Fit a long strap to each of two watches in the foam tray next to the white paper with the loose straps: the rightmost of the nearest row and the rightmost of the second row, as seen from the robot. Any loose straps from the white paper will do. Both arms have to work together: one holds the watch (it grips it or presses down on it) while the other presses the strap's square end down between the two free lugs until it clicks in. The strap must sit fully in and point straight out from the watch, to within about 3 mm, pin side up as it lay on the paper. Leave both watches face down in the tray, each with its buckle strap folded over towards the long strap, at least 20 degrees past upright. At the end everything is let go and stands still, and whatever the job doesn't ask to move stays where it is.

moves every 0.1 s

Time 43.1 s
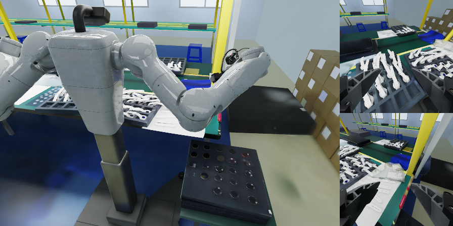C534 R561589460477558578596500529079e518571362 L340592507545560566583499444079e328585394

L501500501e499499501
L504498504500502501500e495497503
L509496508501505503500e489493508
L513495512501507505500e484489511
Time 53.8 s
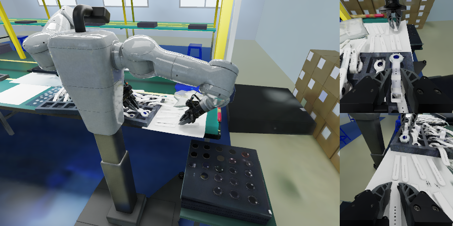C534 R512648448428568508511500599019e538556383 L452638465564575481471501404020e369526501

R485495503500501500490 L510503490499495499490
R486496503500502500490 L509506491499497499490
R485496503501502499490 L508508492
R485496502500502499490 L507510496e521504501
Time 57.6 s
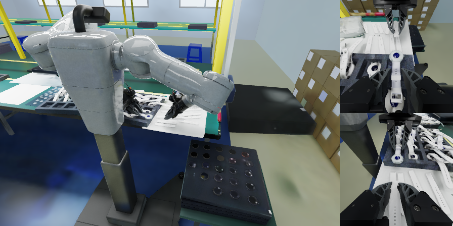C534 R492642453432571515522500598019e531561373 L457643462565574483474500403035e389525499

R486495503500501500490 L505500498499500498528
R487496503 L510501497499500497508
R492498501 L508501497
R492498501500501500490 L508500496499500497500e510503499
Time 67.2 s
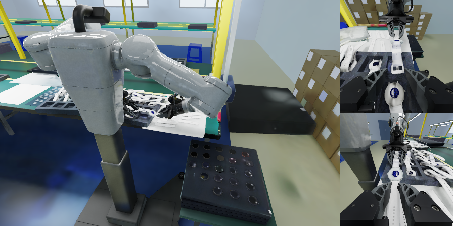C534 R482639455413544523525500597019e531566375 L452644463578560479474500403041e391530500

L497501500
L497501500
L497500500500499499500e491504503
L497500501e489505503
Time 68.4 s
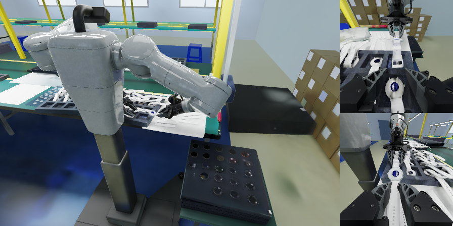C534 R482639455413544523526500597019e531566375 L449644464579557479474500403041e387532502

Le495502501
hold
hold
hold
hold
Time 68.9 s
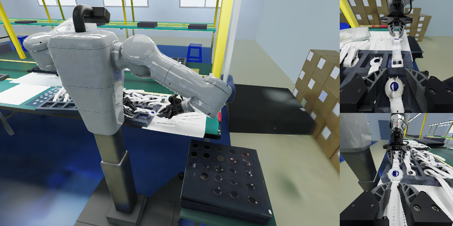C534 R482639455413544523526500597019e531566375 L449644464579557479475500403041e386532502

L499500499500500500460
L499499498500500500460
L499499498500500500474
L499499499500500500493
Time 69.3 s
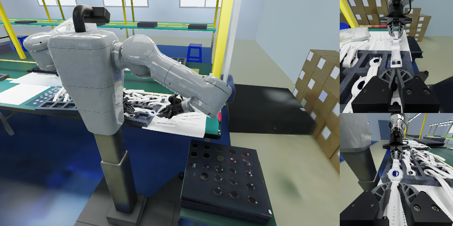C534 R482639455413544523526500597019e531566375 L449644463579557479474500403000e385532502

R499500500499500498490 L497495501
R497501500499500495490 L495490501
R495500500498500493490 L494487501
R494500500498500493490 L494486501
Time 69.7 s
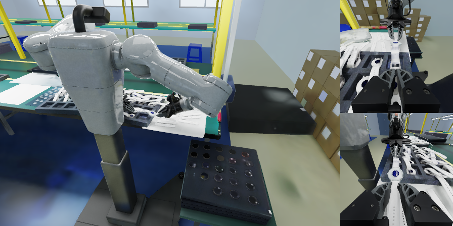C534 R481639456417551522525500597019e531565374 L447641463579557479474500403000e384528501

R493500500498500493490 L495486502e486486498
R493500500497500492490 L496486502e484487498
R492500501497500491490 L497485501
R491500501498500490490 L498485500
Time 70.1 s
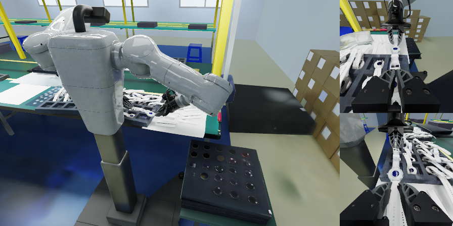C534 R479640456424562520526500597019e531563373 L446635464579557479474500403000e379523500

R489500501498500489490 L499486501
R487500501497499488490 L499486501
R486500502497499488490 L502487500e490488495
R485500502497499488490 L504488499e491490496
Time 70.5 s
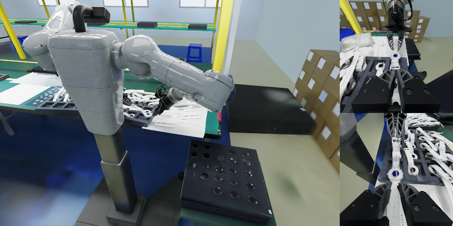C534 R475640458436575518526500596019e533561376 L446630464579558479475500403000e377518498

R484501502497499489490 L506490498
R484501502498499490490 L506492498
R485501502498499490490 L507496497
R486501502498498491490 L508498497
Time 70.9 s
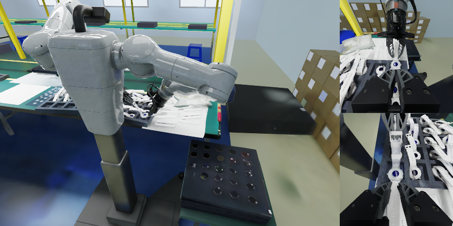C534 R469641459448584515527500596019e539558386 L449628463579557479475500403000e377516497

R491500501499498495490 L506499497
R495502500499499496490 L506501498
R495503501499500496490 L508503498
R496503499499499496490 L508503498
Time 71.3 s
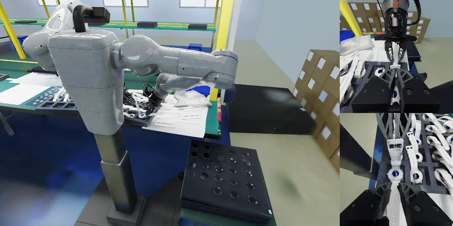C534 R467642460452587514527500596019e543550398 L451628462579557479475500403000e379517498

R499503499499498497490 L508503497
R498504498499498498490e503476532 L507504498
R499505497499499497490 L506504498
R498504497 L505503499
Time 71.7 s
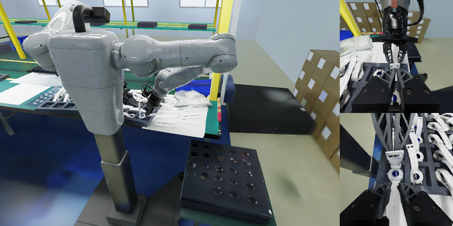C534 R466643460454588513526499597019e545541409 L454630462579557479475500403000e381519498

R498503498 L505503499
R498502498 L504503499
R499502499500499499490 L504503499
R500502499 L504503499
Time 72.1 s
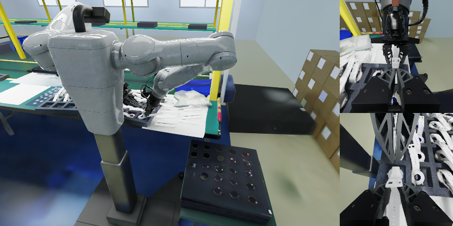C534 R465643460455588512525500597019e545540412 L456631461579557479475500403000e382520499

R500502499 L503503499
R500502499499500499490 L503502499
L502502499
R500502500 L502502500
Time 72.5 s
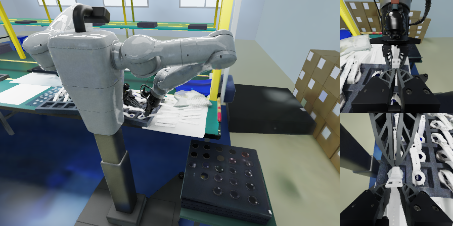C534 R465644460455589512525500597019e545540414 L457632461579557479475500403000e383521499

R500502500 L502502500
R500502499 L502502500
L502502499
L502502499
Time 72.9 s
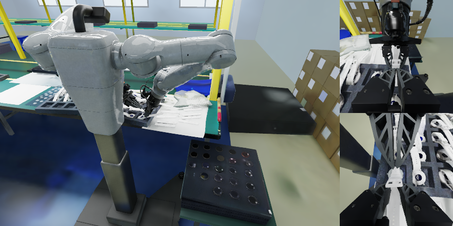C534 R465644460455589512525500597019e545540415 L457632461579557479475500403000e384522499

R500502500 L502502499
L502502500
L502502500
R499501500 L502502500
